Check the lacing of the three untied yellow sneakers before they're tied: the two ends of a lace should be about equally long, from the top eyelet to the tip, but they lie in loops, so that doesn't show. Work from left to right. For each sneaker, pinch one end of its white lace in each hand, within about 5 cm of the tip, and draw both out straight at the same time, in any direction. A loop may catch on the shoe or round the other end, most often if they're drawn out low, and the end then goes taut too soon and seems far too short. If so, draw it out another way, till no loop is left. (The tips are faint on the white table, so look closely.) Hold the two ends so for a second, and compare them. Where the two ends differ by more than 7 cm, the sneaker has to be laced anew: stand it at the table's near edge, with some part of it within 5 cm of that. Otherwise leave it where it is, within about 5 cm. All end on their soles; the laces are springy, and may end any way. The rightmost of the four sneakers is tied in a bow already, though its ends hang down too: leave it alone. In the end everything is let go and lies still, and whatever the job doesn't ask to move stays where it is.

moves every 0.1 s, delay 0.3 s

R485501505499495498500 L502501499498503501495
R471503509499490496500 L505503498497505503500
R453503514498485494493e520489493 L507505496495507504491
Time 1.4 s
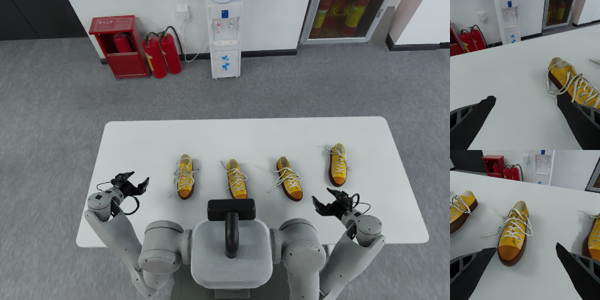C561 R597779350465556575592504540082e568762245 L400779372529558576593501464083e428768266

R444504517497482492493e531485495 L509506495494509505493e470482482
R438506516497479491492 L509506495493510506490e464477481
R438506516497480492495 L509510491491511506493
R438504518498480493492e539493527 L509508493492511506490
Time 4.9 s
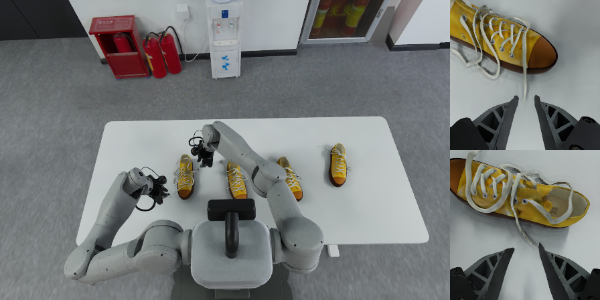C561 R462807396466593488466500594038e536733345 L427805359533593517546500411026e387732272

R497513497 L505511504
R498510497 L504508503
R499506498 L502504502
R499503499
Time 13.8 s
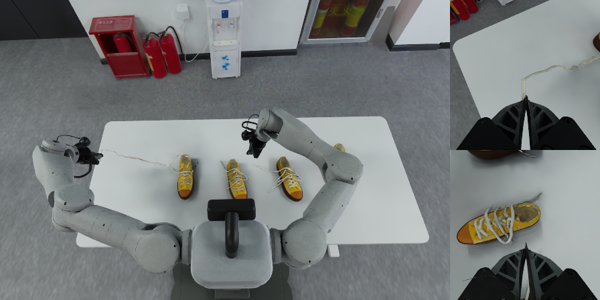C561 R520778396469595497517509598004e593705340 L353772393524587543587500451003e385692307

R459515501490543500500e474483515
R456519499487548499500e469490516
R453522497484553499505e464495517
R451524495482557499505e459501517
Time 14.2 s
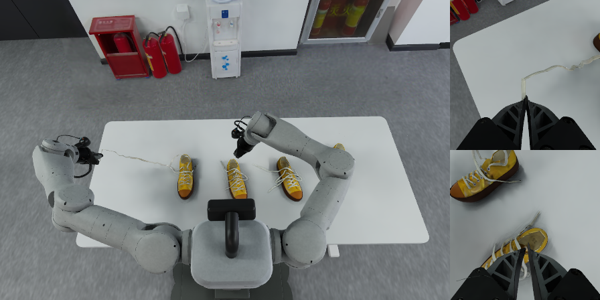C561 R504780397460592501547519586009e588705343 L353772393524587543587500451003e385692307

R451528493480560498506e455508517
R453530490478561497500e452518515
R452537486478557498505e447530512
R449538484481548499500e446540507
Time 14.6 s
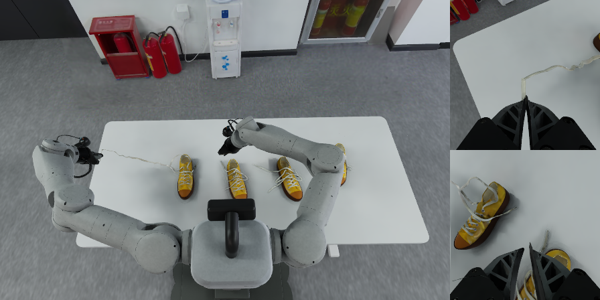C561 R488782400455589512576531557014e579704348 L353772393524587543587500451003e385692307

R458536488490525501500
R469534496496510502500
R481530500498504500500
R487523499e483524494
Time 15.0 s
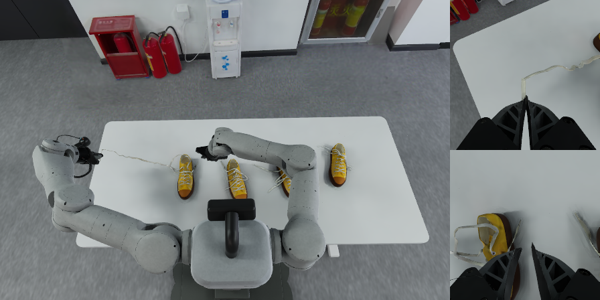C561 R469795398465592518592537489019e561714352 L353772393524587543587500451003e385692307

R495512500e493518495
R497505497
hold
hold
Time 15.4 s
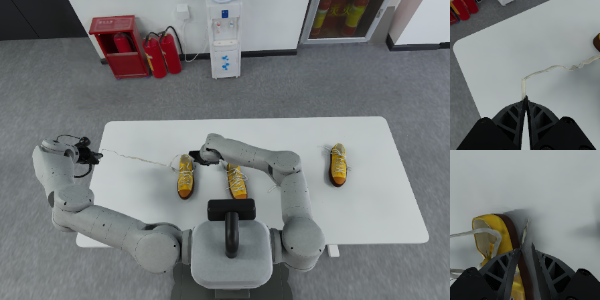C561 R461805398466592518591537483019e552722351 L353772393524587543587500451003e385692307

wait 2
R496510501499502496500
R491518501499503492500
R489522501499503493500
R492524503499503495500
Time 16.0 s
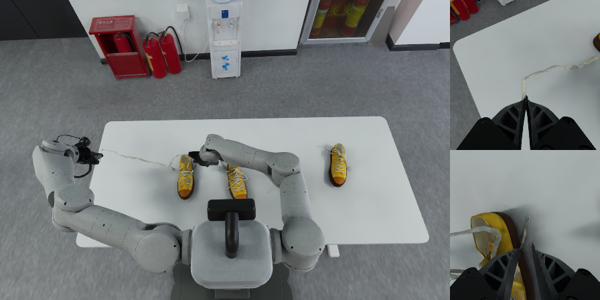C561 R460806398467593518591536482019e550724350 L353772393524587543587500451003e385692307

R497521504499502497500e479513491
R497516503e487512492
R498511502
R497508501
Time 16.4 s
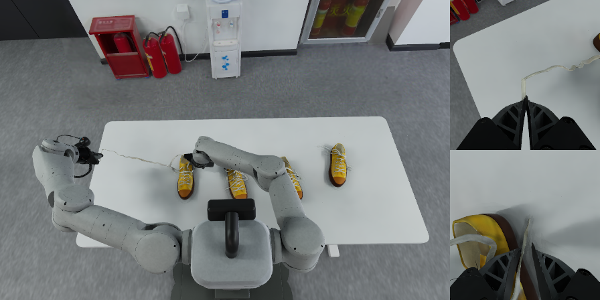C561 R457814399475595518594528479019e538727348 L353772393524587543587500451003e385692307

R499504501
hold
hold
hold
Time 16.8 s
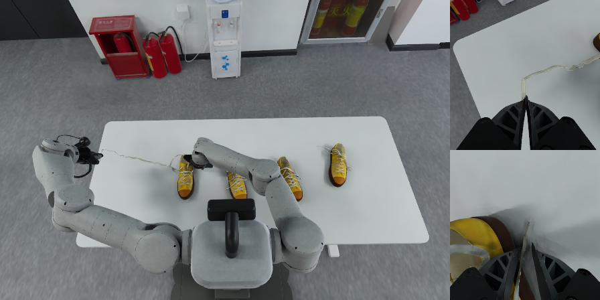C561 R456818400476596517593528478019e534730346 L353772393524587543587500451003e385692307

R500501500500500500490
R500502500500500500490
R499502500500500500494
R499502500
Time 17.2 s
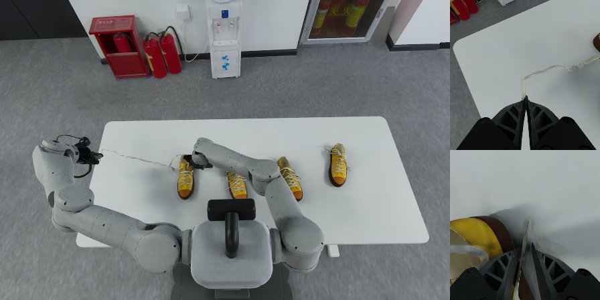C561 R456819400476596517593528478017e534730346 L353772393524587543587500451003e385692307

R500501500500500500492
R500501500500500500492
hold
hold
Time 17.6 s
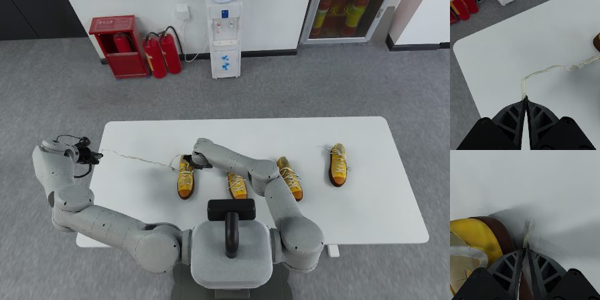C561 R455819400476596517593528477006e533730346 L353772393524587543587500451003e385692307

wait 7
R502493500 L500500498499502501498
R504485499 L500500496499503501498
R506475501 L500500493498505502498
R506470501 L500500491498506503498
R506467501 L500500491498506503498
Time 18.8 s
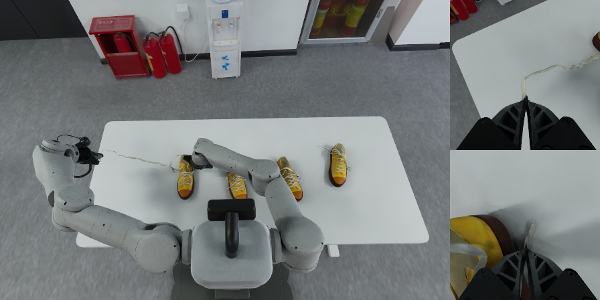C561 R456818399476596517594527478003e534730347 L353772393525587543587500450003e386692307

R506467500 L501500491498507502498
R507466501e517495504 L501500491497507502498
R508466502e517496503 L500500491497506503498
R509465502 L500500491498506503498
